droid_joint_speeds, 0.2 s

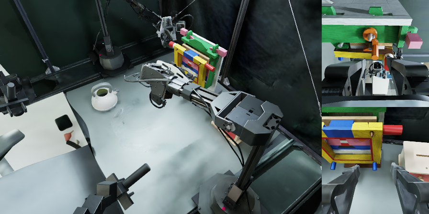R joints 12 4 7 -58 87 -77, 106 -72 270, 83 13 -54, 15 -99 -1, 47. L joints 71 -1 43 -96 82 42, 212 163 241, -19 -98 0, 1 0 100, 33. Camera -311 -529 794, 35 55 -76, 84 -55 -1

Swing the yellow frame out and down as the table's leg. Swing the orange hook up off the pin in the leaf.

[-0.13, 0.02, 0.10, -0.05, -0.18, 0.00, 0.23, 0.00, 0.00, 0.00, 0.00, 0.00, 0.00, 0.45]
